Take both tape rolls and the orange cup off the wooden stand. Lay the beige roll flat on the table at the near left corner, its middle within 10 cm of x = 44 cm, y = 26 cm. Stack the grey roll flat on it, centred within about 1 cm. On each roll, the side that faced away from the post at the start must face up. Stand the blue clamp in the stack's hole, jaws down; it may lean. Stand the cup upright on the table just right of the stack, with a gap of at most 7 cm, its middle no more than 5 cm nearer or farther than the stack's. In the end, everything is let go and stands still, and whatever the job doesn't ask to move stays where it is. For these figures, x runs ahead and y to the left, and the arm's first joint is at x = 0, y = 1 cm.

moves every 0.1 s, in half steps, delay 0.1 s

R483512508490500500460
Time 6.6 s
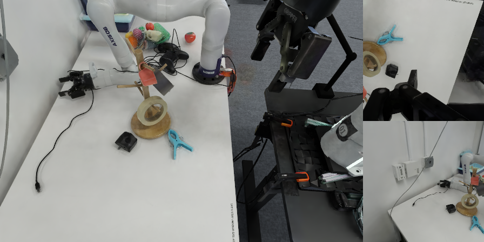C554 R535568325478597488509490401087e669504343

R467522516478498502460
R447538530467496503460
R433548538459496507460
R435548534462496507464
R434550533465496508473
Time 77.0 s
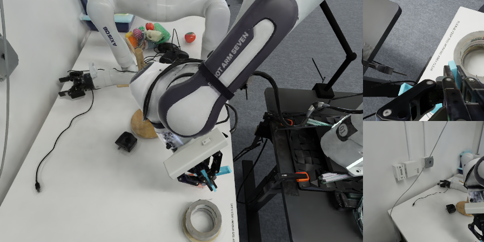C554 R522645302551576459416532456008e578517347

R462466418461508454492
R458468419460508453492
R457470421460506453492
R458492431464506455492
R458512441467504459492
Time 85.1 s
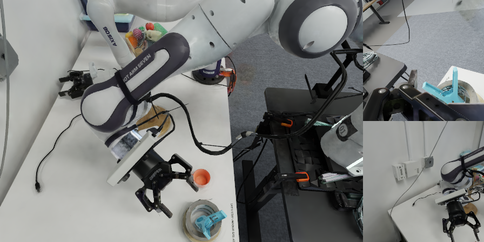C554 R505641290571534438430546446087e555555353

hold
hold
hold
hold
hold
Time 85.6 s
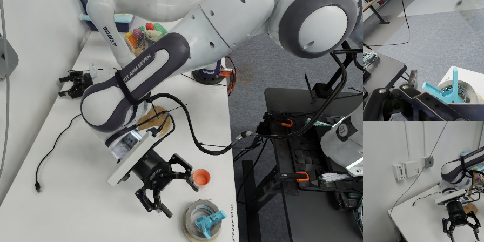C554 R505641291571534438430546446087e555555353

done
